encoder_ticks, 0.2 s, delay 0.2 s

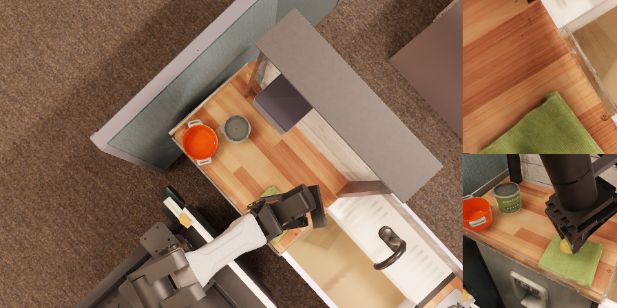R joints -14 84 44 -31 7 17, 248 -69 43, 28 -19 -94, -52 -85 2, 29. Camera 217 50 1449, 4 4 -100, 74 -68 0
1893,3007,2546,1698,2128,2238,29

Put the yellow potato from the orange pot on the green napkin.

1887,3011,2539,1703,2117,2233,49
